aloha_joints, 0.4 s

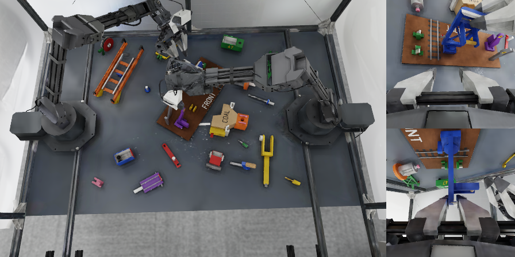R joints -7 38 -23 -40 96 -58, 171 -26 141, 60 -38 -71, 54 84 1, 13. L joints 48 39 -15 -46 84 88, 253 35 88, -62 -45 -64, -76 53 37, 43. Camera -319 -13 968, 30 1 -95, -2 -100 -1
[0.837, 0.685, -0.261, -0.810, 1.462, 1.533, 0.69, -0.116, 0.665, -0.400, -0.699, 1.683, -1.015, 0.21]

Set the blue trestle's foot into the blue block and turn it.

[0.837, 0.685, -0.261, -0.810, 1.462, 1.533, 0.70, -0.115, 0.680, -0.391, -0.697, 1.668, -1.001, 0.00]
